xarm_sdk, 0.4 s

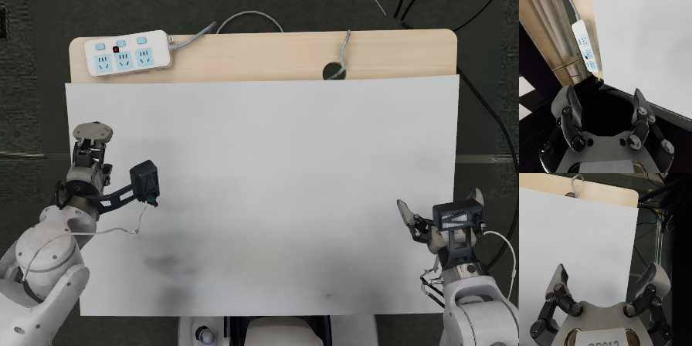R 447 -241 100, 78 11 -61, 16 -99 2, 126. L 536 360 121, 63 -5 -78, -78 7 -63, 93. Camera 581 76 901, -12 1 -99, 0 -100 -1
right.set_servo_cartesian([446.8, -241.2, 99.6, 177.9, -52.1, 10.9])
right.set_gripper_position(850)
left.set_servo_cartesian([536.1, 360.4, 120.8, -141.1, 0.5, -95.0])
left.set_gripper_position(628)

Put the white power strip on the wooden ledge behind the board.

left.set_servo_cartesian([524.8, 357.7, 124.8, -141.1, 0.0, -95.3])
left.set_gripper_position(634)
